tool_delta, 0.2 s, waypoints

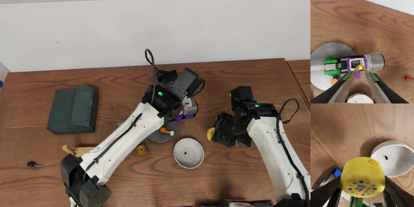R 224 658 230, -19 97 12, -35 4 -94, 53. L 68 568 336, 15 80 58, 96 -26 12, 31. Camera 819, -1 88 48, 100 1 0

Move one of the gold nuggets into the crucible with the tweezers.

R500500500500500500490 L497503516504500499493
